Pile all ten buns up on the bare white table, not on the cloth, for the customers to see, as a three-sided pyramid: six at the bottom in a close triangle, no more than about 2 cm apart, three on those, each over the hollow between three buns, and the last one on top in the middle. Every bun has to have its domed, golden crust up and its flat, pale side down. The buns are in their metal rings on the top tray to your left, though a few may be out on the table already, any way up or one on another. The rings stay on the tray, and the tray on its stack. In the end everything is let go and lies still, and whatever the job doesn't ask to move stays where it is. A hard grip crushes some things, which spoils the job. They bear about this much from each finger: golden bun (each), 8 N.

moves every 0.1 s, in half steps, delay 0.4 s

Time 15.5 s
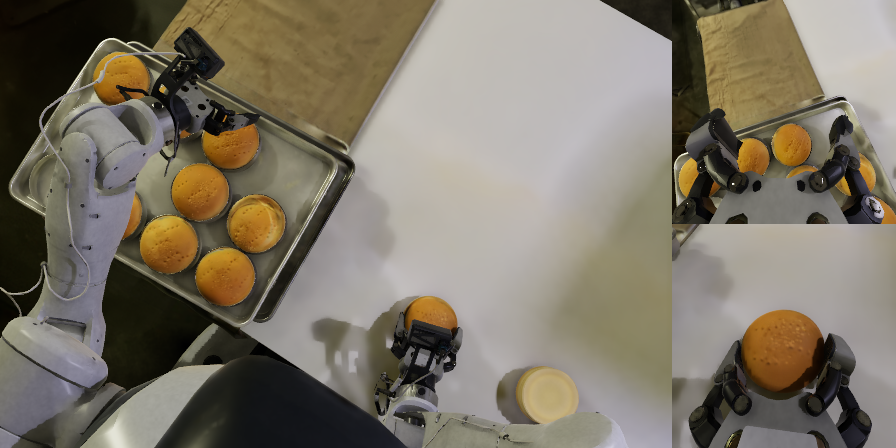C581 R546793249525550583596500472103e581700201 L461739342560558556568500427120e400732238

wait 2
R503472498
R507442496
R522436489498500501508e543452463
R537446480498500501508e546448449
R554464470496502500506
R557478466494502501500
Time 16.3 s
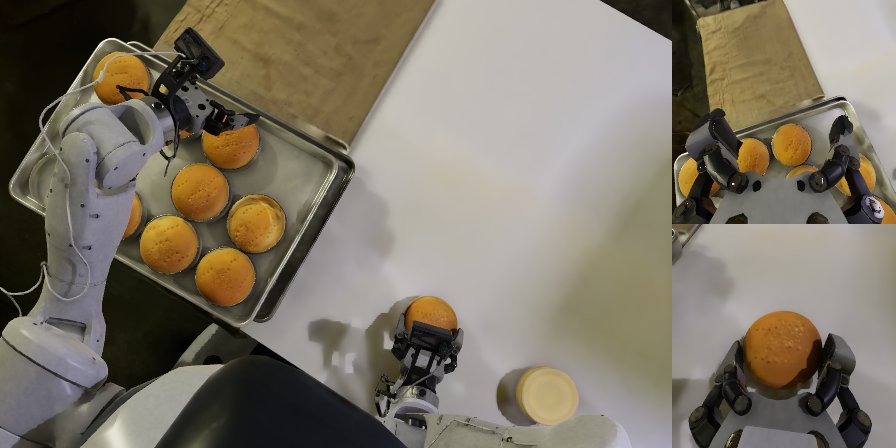C581 R547788249524550583596500472103e584696199 L461739342560558556568500427120e400732238

R561484466
R563488465496500500500e528454449
R564492462494500501500e524452443
R565490461496504500500
R562490463496502500500
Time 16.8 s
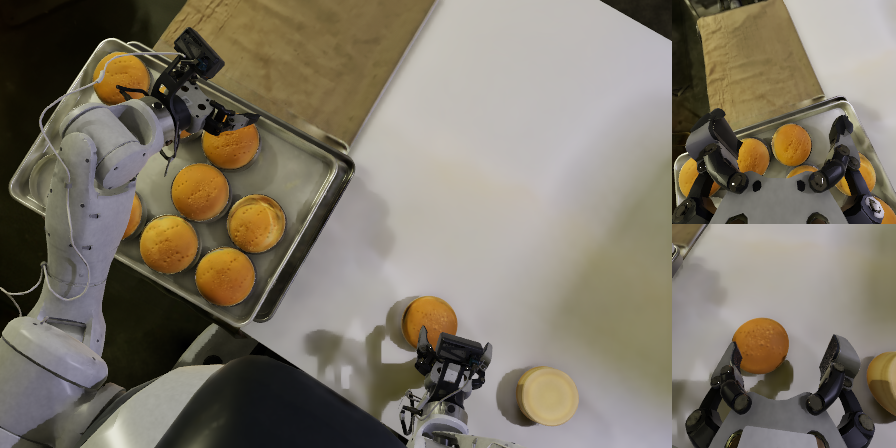C581 R557780242524553581596500472111e592685191 L461739342560558556568500427120e400732238

R560492464494500501500
R563490465
R566490465496500500500e506454464
R566492463493502500500e503456463
R567488467
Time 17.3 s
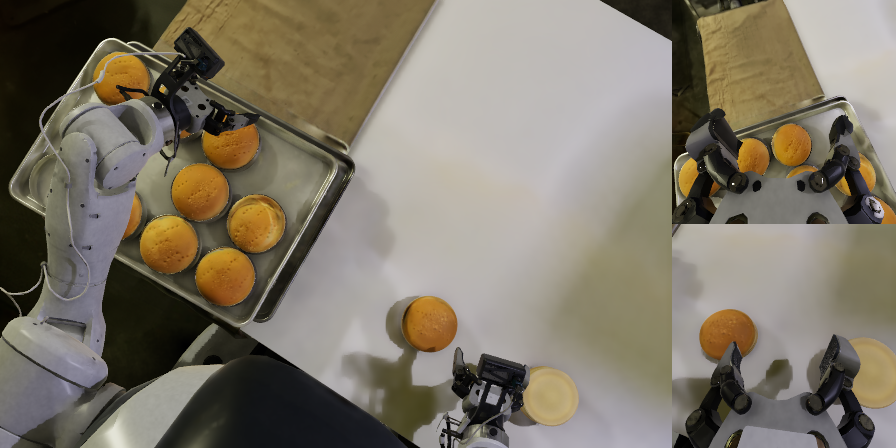C581 R572778232523557579596500472111e597673181 L461739342560558556568500427120e400732238

R541492483
R535494481497500499500
R534494479
R539494479497500499500
R525496487
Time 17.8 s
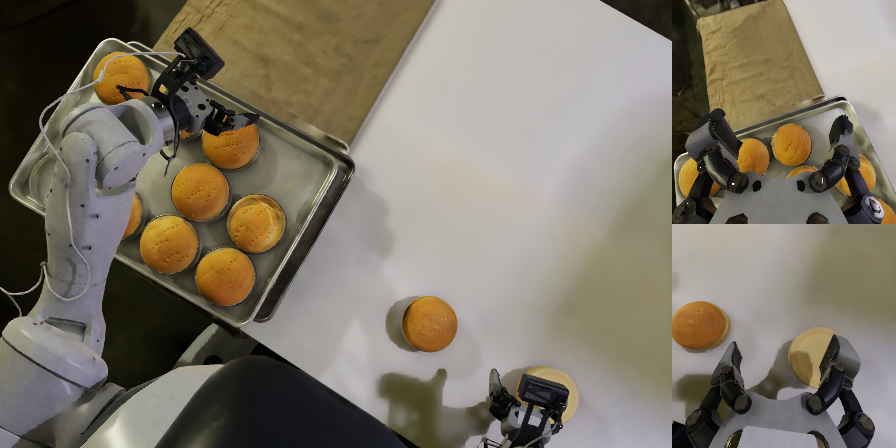C581 R586777224523561576596500472111e598663174 L461739342560558556568500427120e400732238

R521496492
R518496491498500501500
R518496491
R516496495
R513496495497498499500
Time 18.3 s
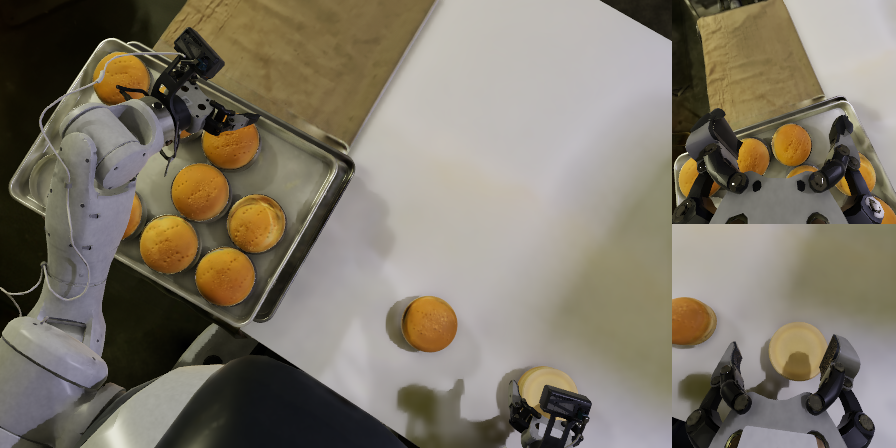C581 R593776219523562575596500471111e597659173 L461739342560558556568500427120e400732238

R513496495
R515496494e499492494
R511498496
R506498499
hold
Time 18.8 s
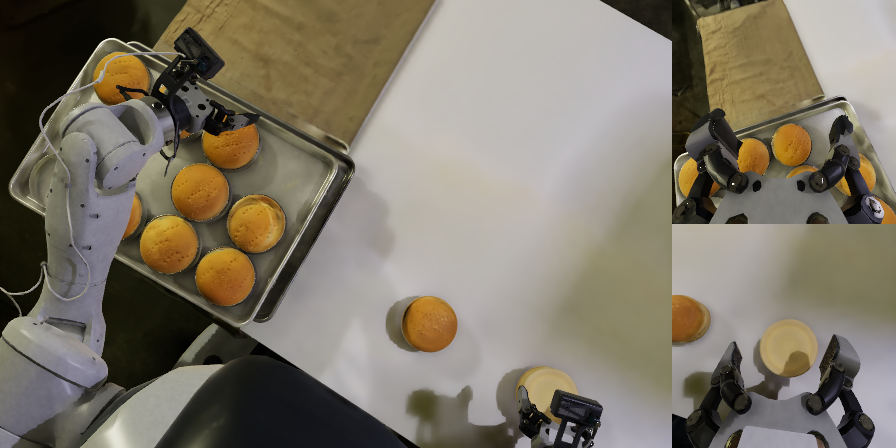C581 R597776217522564574596500472111e597657173 L461739342560558556568500427120e400732238

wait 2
R502522499
R502546496
R502554492
R502548492
R501538495
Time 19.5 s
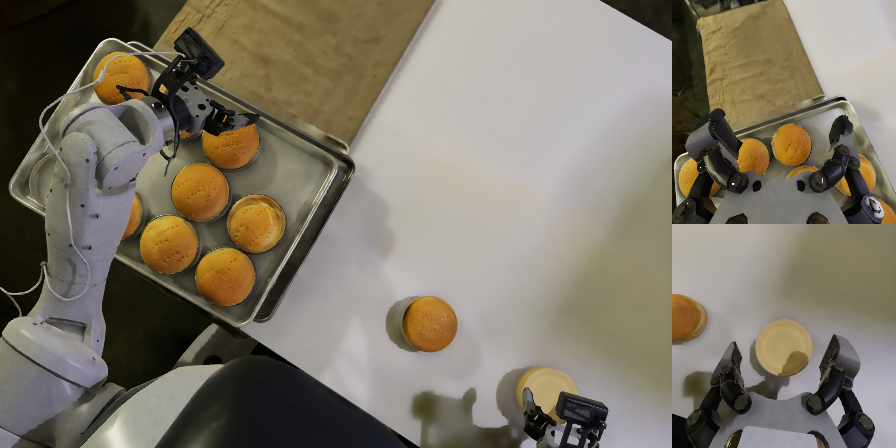C581 R599777217522564574596499472111e597658173 L461739342560558556568500427120e400732238

R500530496
R498526497
R497522499
R497518499
R500514500
